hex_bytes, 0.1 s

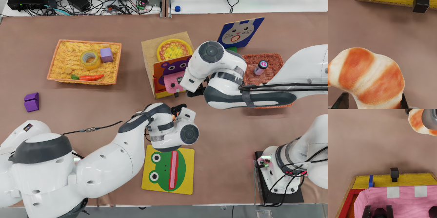R 107 806 441, -8 97 24, -96 -1 -28, 19. L 50 977 290, -11 91 40, 93 -5 37, 60. Camera 1034, -1 94 35, 100 1 0

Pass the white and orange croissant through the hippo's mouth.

7F38007E9806877806FF7800800800800800800C21
